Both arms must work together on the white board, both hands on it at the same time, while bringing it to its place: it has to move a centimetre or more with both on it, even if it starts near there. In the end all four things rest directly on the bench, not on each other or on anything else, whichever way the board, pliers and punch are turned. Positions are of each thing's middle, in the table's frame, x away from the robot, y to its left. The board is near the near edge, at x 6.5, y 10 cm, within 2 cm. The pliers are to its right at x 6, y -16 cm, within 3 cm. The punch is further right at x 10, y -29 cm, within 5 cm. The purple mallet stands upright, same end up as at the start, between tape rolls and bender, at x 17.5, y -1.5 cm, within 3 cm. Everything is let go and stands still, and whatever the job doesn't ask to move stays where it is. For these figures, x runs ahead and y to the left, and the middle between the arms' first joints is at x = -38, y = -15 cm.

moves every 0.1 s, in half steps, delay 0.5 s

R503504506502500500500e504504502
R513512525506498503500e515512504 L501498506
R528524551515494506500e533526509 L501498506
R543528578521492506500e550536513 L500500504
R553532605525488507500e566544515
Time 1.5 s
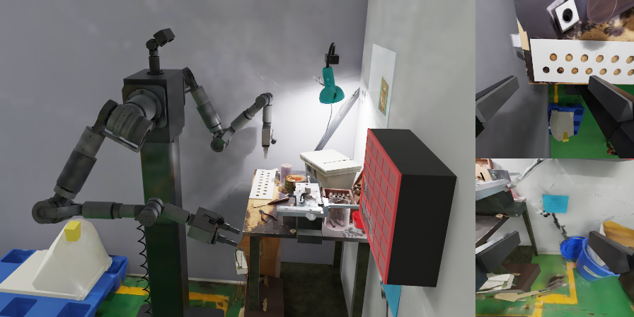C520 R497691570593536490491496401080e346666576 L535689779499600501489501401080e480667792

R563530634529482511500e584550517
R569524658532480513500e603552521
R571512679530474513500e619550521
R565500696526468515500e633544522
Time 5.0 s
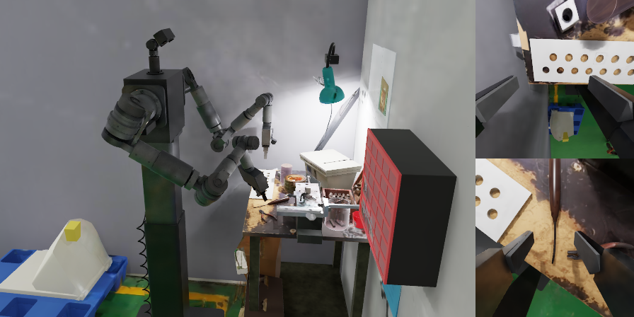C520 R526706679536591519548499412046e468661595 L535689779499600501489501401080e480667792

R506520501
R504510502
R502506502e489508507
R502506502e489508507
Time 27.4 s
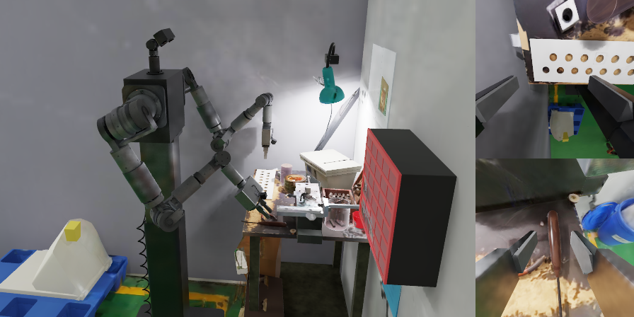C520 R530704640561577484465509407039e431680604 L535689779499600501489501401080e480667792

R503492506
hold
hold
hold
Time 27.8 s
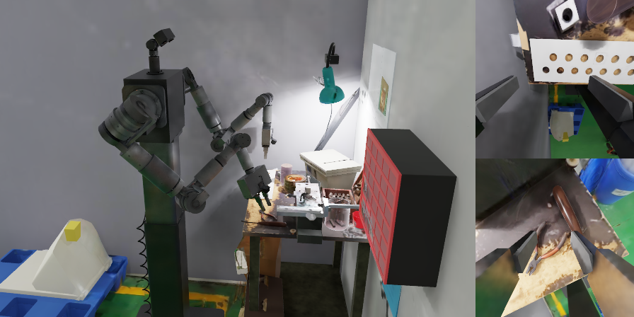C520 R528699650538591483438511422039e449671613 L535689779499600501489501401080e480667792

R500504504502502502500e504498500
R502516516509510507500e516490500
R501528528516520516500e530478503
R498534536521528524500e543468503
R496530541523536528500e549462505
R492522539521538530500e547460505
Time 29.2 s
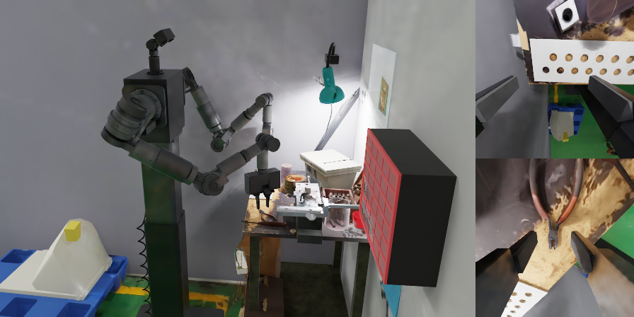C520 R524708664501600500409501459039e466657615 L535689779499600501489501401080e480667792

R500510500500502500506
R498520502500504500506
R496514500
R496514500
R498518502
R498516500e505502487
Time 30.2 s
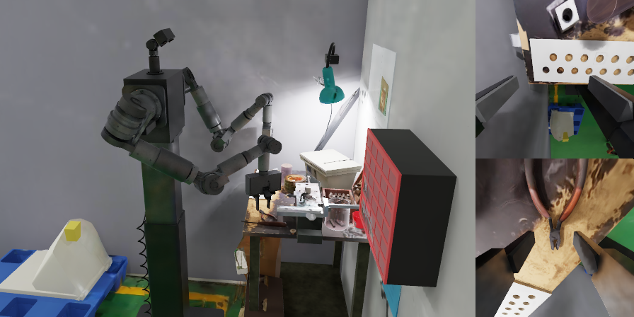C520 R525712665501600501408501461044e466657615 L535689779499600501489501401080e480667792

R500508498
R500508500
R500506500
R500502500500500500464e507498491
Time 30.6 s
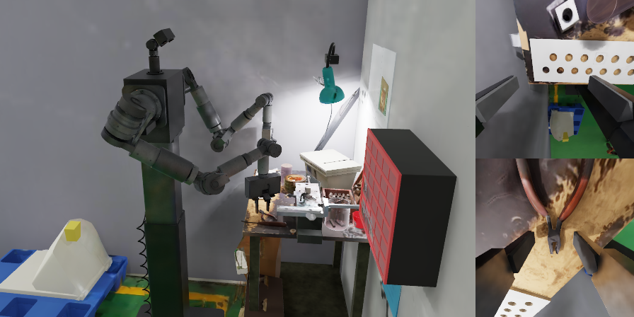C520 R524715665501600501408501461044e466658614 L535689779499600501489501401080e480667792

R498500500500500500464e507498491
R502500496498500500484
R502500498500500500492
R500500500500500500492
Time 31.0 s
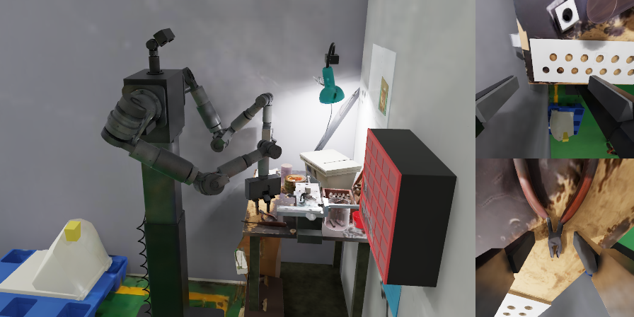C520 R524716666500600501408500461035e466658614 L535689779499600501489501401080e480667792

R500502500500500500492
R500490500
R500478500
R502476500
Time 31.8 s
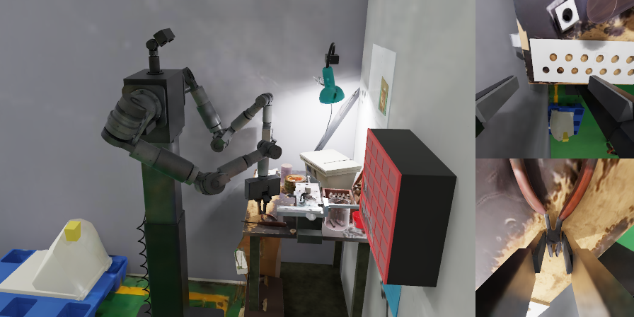C520 R524714665500600500408500461017e467657613 L535689779499600501489501401080e480667792

hold
R497502506500492500490e502498500
R487502526500470500490e502496504
R476504541500446498490e505494506
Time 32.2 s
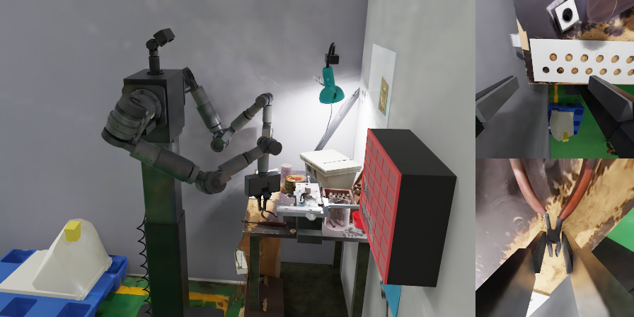C520 R524712665500600500408500461017e468656613 L535689779499600501489501401080e480667792

R471506545500436498490e506494503
R470510537498444500490e506492503
R480506522498464500490e506494503
R493502507500486500490e502498502
hold
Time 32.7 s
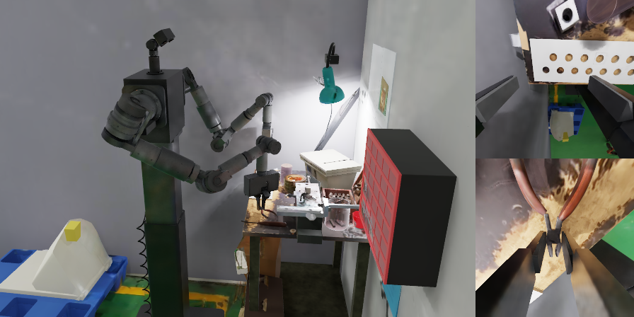C520 R521712670500600501419500442017e468656613 L535689779499600501489501401080e480667792

hold
hold
hold
R500508500
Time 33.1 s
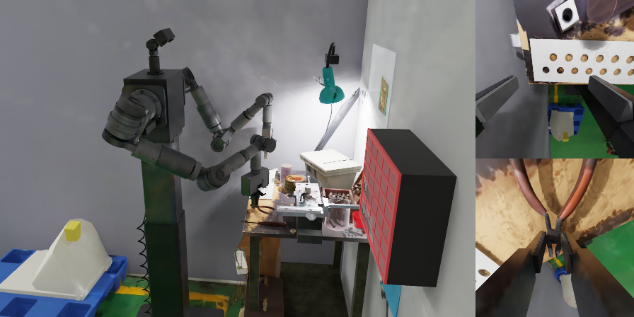C520 R516713675500600501439500421017e469655614 L535689779499600501489501401080e480667792

R500516500
R500514500
R500510500
R500506500
R500504500
R500502500500500500528
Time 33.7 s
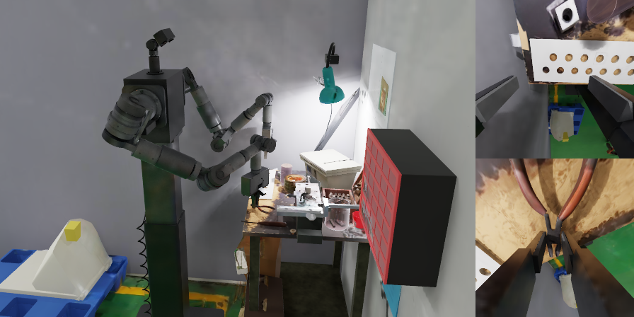C520 R517714676500600501439501421017e469655614 L535689779499600501489501401080e480667792

R498502500500500500528
R500502500500500500513
hold
hold
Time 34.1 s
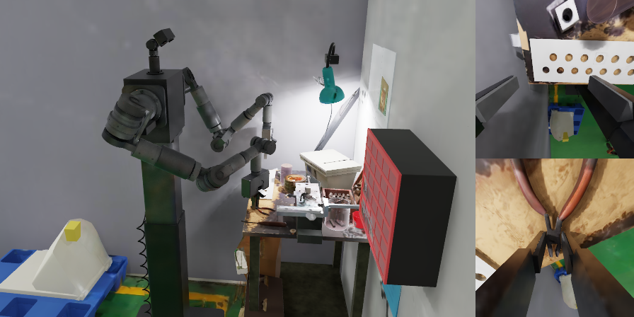C520 R517716676500600501439501421017e468655614 L535689779499600501489501401080e480667792

hold
R500490500
R500480500
R500476500
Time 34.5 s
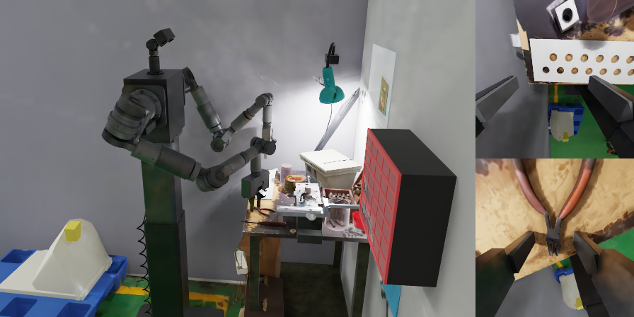C520 R517716676500600501439501421044e469655614 L535689779499600501489501401080e480667792

R500476500
R502476502
R502474502
R502476500
R502478500
R502486500
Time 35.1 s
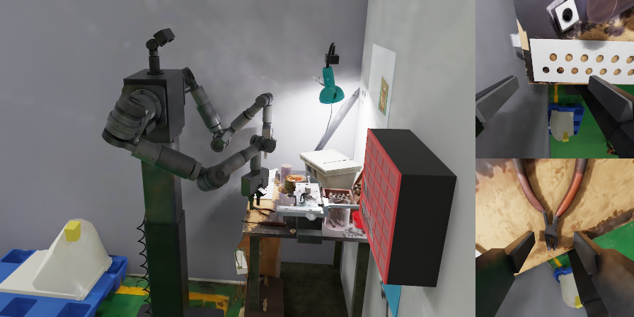C520 R516712675500600501439500420044e469655614 L535689779499600501489501401080e480667792

R500496502
hold
hold
hold
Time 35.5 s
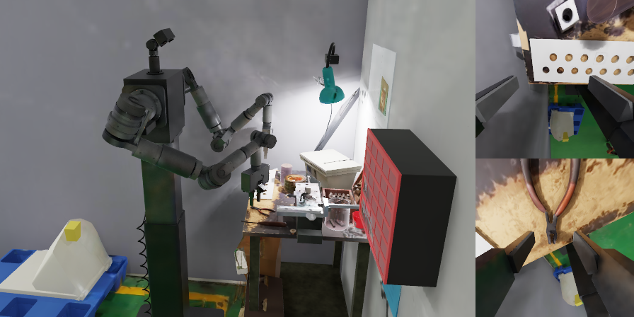C520 R516707675500600500439500421044e470653614 L535689779499600501489501401080e480667792

R509502511499492492500e500498504
R530510539495470472500e503496506
R544512570493448454500e505492510
R542508588490436447500e505492512
R525506586489438453500e505492512
R509504561493458471500e505494508
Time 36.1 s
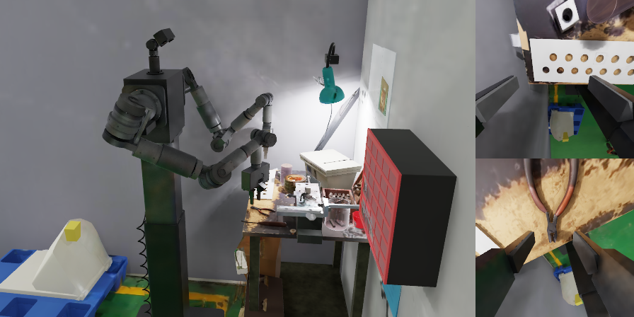C520 R517707676502600501441502419044e471653614 L535689779499600501489501401080e480667792

R501502524497484488500e502496504
hold
hold
hold
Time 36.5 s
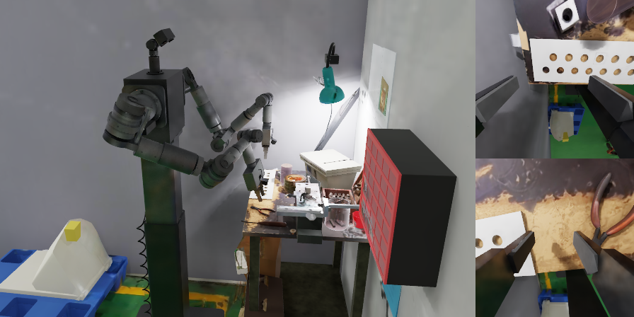C520 R526709693536593504483511402044e472652616 L535689779499600501489501401080e480667792

hold
Le500500500
L500502502500506500500e498502498
L502506504502512500500e496504496
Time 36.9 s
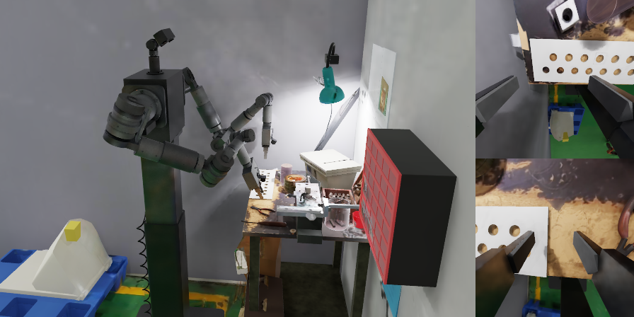C520 R526709697541591506491510401044e472651617 L535689779499600501489501401080e480667792

L502510504502514500500e493506495
L502514504502520500500e491508493
L505516506502524500500e489508491
L503518506502526500500e489510491
L503520508504530500500e487510489
L503522510506534499500e485512488
L501522510506536501500e485512488
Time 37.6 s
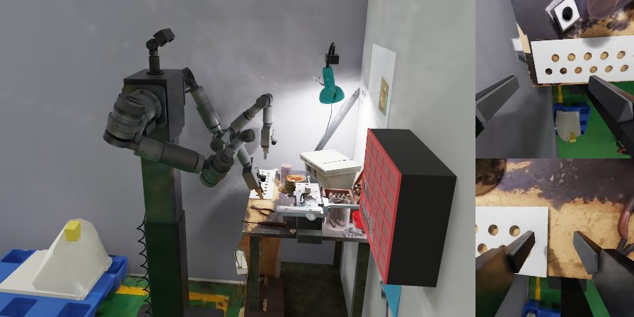C520 R526709697541591506491510401044e472651617 L536691781500600504474503404080e479668791

L501524512506536501500e485512488
L501524514506538501500e482512486
L498524514508538503500e482512486
L498524514509538505500e484510486
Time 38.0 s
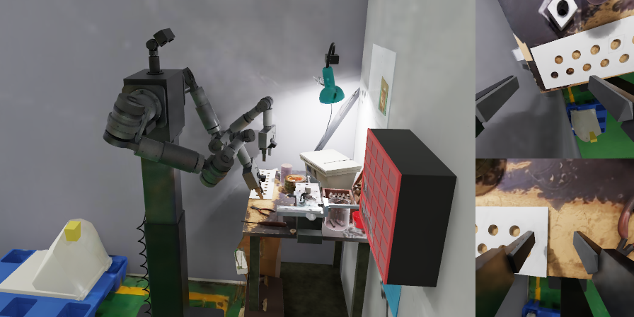C520 R526709697541591506491510401044e472651617 L537695783502600507454507412080e476669789

L498524514509540505500e484510486
L496522517509538505500e483510488
L494522515509536507500e485510488
L496520515509536507500e485508488
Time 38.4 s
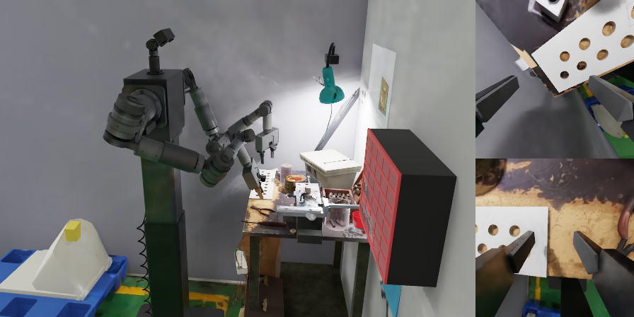C520 R526709697541591506491510401044e472651617 L538700786503599512430511430080e473672786

L496520515509534507500e485508488
L493518513507528507500e487508489
L493514511507526507500e489506491
L495512511507522505500e489506493
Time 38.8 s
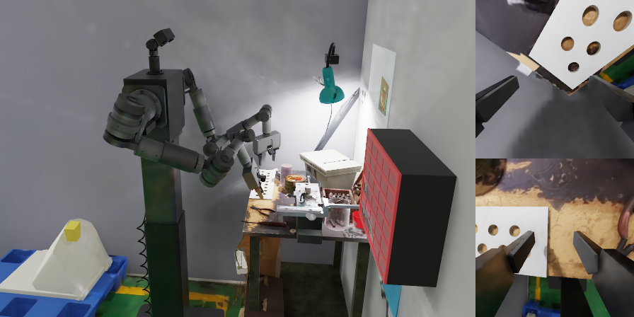C520 R526709697541591506491510401044e472651617 L537704790504598518411512455080e470674784

L497510508504516504500e491504493
L496508504502512504500e493502495
L496504502502508504500e498502498
Le500500500
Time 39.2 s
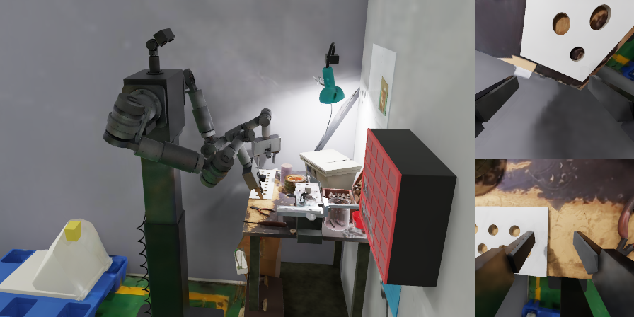C520 R526709697541591506491510401044e472651617 L537708793504597524402509481080e467675781

hold
hold
hold
hold
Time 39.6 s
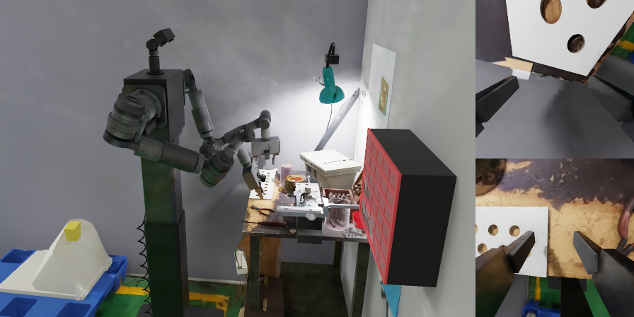C520 R526709697541591506491510401044e472651617 L536709795504597525401507489080e466676781

R502502500500500500460 L502504504500500500460
R500504500500500500460 L503506506500500500460
R500506498500500500477e475522509 L501508508500500500460
R500506498e467530514 L501508508500500500460
R492512503 L501508510500500500472
R496510502 L501508510500500500492
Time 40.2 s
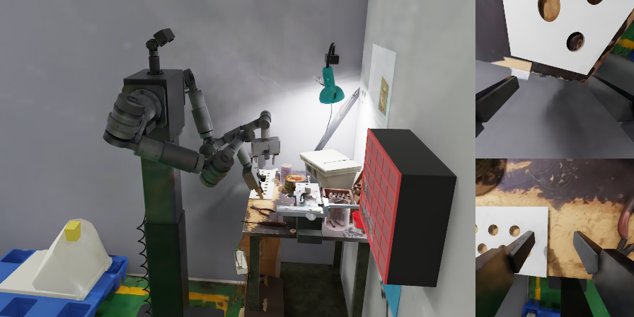C520 R526709697541591506491510401024e471652617 L536709795504597525401507489060e466676781

R500506500 L501508510
R500506500e473520513 L501506508e500500518
R500508500e467524516 L500506504e498502516
R490514505 L500508504
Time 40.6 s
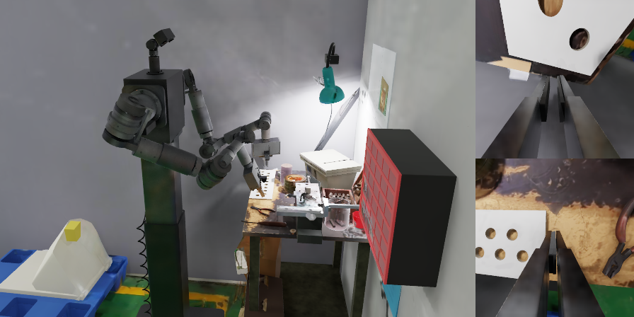C520 R526710696542591506491510401000e468655618 L537711796504597525401507489000e465676782

R496510500 L500508502
R498506500 L500506500
R500508500 L500506500
R500508500e487508507 L500506500
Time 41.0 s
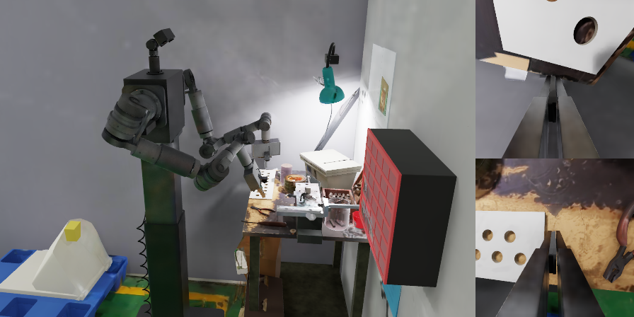C520 R527711696542591505491510401000e465657619 L537712798503597525401507488000e465676783

R500506500e485510508 L500506500
R496506504 L500504498
R498504504 L498504498
R500504504 L500504498
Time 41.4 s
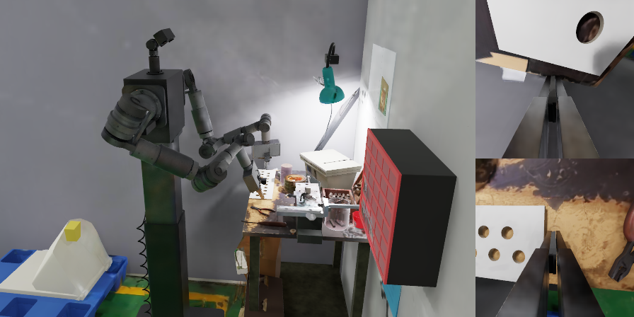C520 R527713696542591506491511401000e463658620 L537714798504597525401507489000e464677784

R500504502 L500502498
R498502504 L500502496
R501500506 L499500494
R501500506 L499500494
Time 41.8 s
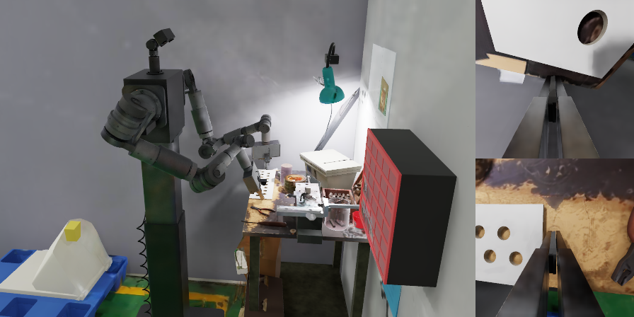C520 R527714696542591506491510401000e462659621 L537715798503597525401506489000e464677784

L500500496
R500500504 L500500496
R500500504 L499500494
R499500506 L499500494
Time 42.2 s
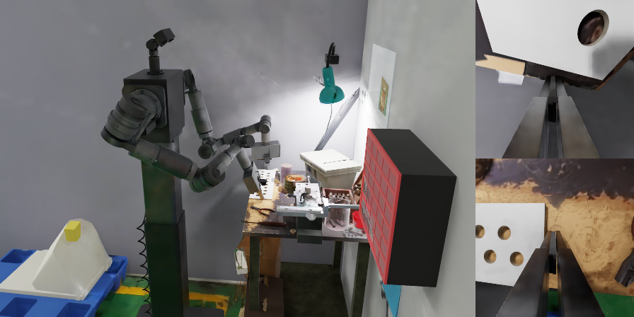C520 R526714697542591506491510401000e461659622 L537715797503597525401507489000e464677784

R500500504 L500500496e501500510
Le499500510
hold
hold
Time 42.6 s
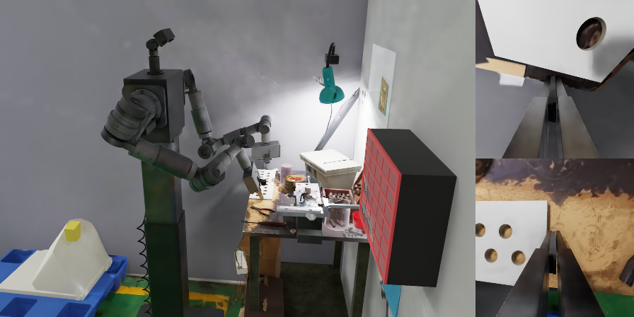C520 R526715698541591506491510401000e461659622 L537715797504597526401507488000e464677784

hold
R500498500 L500498496
R500496498 L499496494
R499498492 L499498488
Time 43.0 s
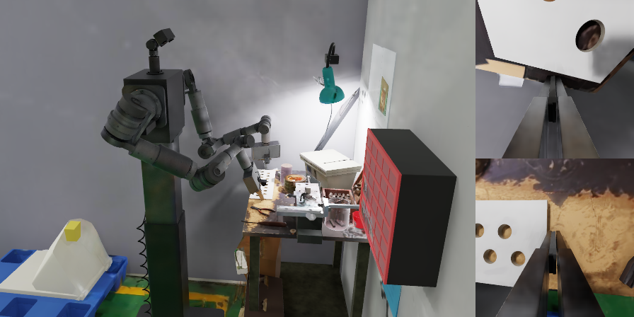C520 R526715698541591505491510401000e461659623 L537715796503597526401507488000e464677785

R501498486 L498500484
R500500484500498500500 L496500482500498500500
R500500484 L496500482
R502500482 L498500480
R502500484 L498500480
R500502484500498500500 L496500482e500500502
